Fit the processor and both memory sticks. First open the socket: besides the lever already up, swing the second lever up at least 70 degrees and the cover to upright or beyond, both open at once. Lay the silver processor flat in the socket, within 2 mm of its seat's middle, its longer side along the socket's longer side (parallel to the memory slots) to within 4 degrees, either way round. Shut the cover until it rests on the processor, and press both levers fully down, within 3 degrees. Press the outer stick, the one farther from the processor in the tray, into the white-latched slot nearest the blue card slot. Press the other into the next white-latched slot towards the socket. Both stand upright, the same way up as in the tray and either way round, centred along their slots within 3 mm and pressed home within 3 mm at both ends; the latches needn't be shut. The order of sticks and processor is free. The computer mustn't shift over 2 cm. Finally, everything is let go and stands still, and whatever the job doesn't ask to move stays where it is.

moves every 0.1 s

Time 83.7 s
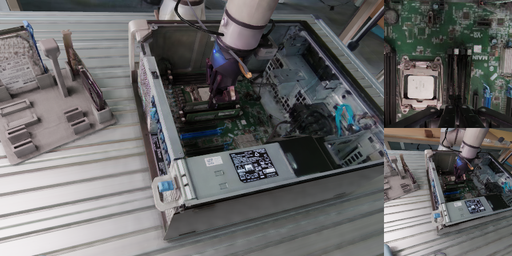C553 R532609347500600500531500405002

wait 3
R501500500500502500499
R501501500501504500499
R501501500501504500499
R501502500500503500499
R501502500
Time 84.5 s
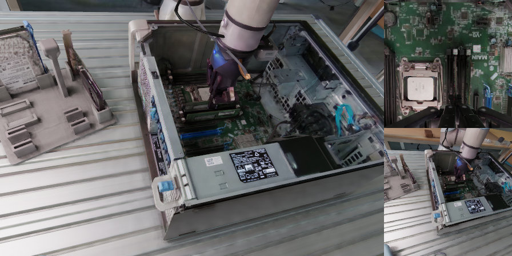C553 R532609347500600501528501404002

R500502500
R500502500
R500502500
hold
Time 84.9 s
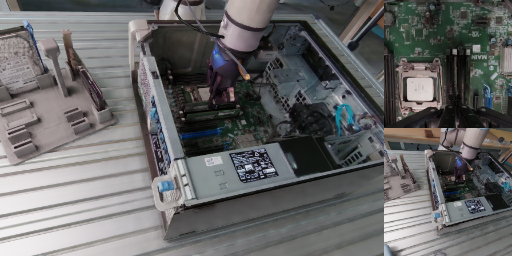C553 R532610347500600500528500404002

R500502500
hold
hold
R500501500
